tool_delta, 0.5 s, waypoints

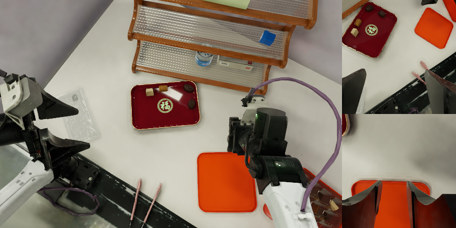R 197 657 110, -4 84 54, 100 3 3, 35. L -193 442 96, 84 44 33, 46 -24 -85, 86. Camera 761, 0 96 27, 100 0 0

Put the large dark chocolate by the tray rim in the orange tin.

R590401571491515508501 L500500500500500500500
